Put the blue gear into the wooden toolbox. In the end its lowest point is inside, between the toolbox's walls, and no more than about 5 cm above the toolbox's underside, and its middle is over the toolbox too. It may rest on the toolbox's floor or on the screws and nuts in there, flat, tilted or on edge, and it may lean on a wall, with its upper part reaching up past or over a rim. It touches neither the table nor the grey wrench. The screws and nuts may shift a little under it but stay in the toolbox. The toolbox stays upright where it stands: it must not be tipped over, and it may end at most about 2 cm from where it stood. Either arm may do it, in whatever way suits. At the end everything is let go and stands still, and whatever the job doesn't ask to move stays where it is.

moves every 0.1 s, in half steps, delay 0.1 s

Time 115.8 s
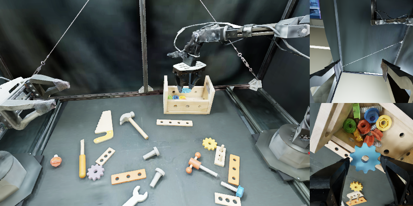C539 R530608406485599493583517554051 L454548319596474506496507600062

R507504541502506500490
R504500533
R504500531
R504500531
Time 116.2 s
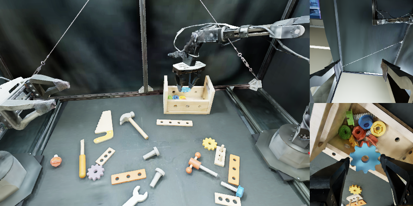C539 R531610410485599493584517552051 L454548319596474506496507600062

R504500533502502500490
R504500535
R504500531504502500490
R505498525
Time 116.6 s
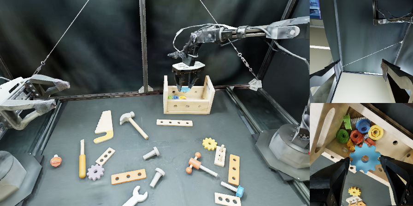C539 R531611412485599493585516551051 L454548319596474506496507600062

R503494523
R504492521
R504494521
R504496517
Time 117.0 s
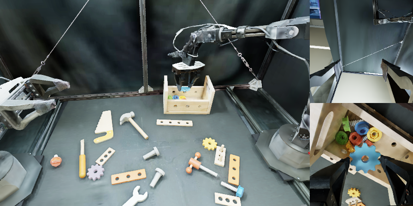C539 R531611414485599494585516551051 L454548319596474506496507600062

R503498508
R500498504
hold
hold
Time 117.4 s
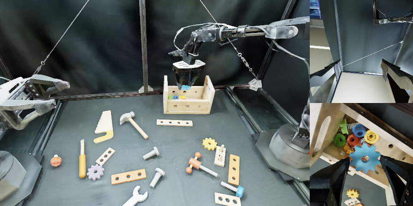C539 R531610415485599495585516551051 L454548319596474506496507600062

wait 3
R504502498500502496490
R509504495503506492490
R507506495503506492490
R509506491503506490490
R510508487503504488490
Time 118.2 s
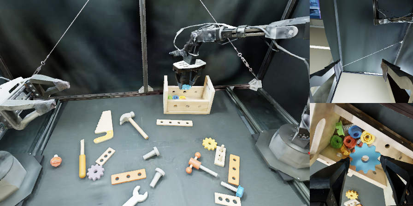C539 R533611416488599497587512548051 L454548319596474506496507600062

R512510487501504488490
R512510487501506488490
R516512488501506488490
R516514488501504488490
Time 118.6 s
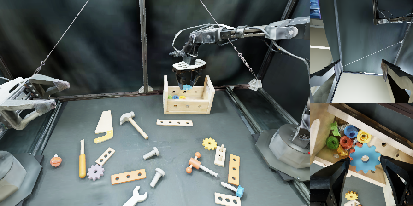C539 R534611417493600501589506545051 L454548319596474506496507600062

R516516486502506486490
R518518486502506486490
R516518486502506486490
R516518486502506486490
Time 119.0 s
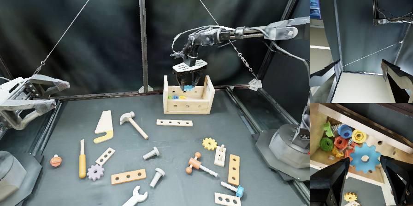C539 R536612416499600503590500543051 L454548319596474506496507600062

R516518486502506486490
R518518486502504486490
R518518486502504486490
R518520486502506486490
